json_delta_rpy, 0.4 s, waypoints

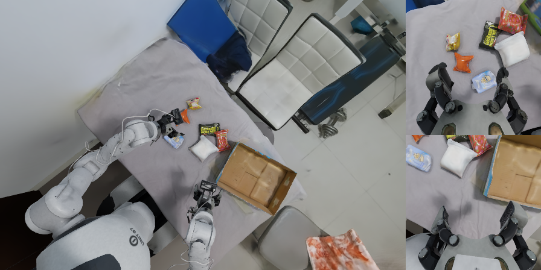R 402 -66 171, 46 34 -82, 59 -81 -1, 120. L 482 276 159, 63 -16 -76, -29 -96 -4, 101. Camera 498 86 1146, 5 7 -100, 78 -62 -1

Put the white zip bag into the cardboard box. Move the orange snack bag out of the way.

{"right": {"position": {"x": 67.6, "y": 106.1, "z": -35.3}, "rotation": {"roll": -4.7, "pitch": 5.0, "yaw": -14.6}}, "left": {"position": {"x": 23.6, "y": 28.0, "z": -34.8}, "rotation": {"roll": 7.3, "pitch": 24.3, "yaw": -3.2}}}
